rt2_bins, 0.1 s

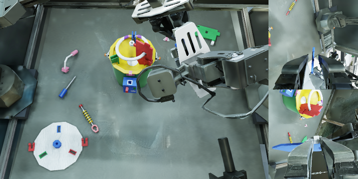R -33 -82 332, 61 32 -72, 60 40 69, 10. L 19 -98 331, -16 -59 -79, -23 -76 61, 23. Camera -374 3 836, 44 2 -90, 3 -100 -1

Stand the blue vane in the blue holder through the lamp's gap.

0 128 128 128 128 128 128 255 128 128 128 128 128 128 159
